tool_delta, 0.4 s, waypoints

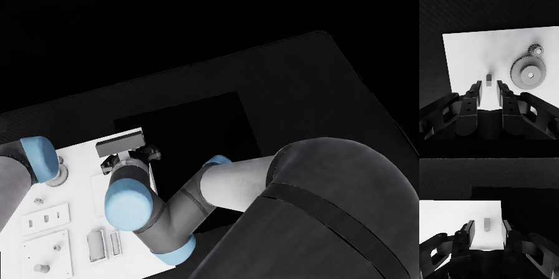R -192 702 317, -21 71 67, 95 -1 30, 38. L -465 714 245, 0 100 0, 97 0 24, 23. Camera 775, 0 90 44, 100 0 0

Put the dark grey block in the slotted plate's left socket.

R501499500500500500500 L501499523500500500499
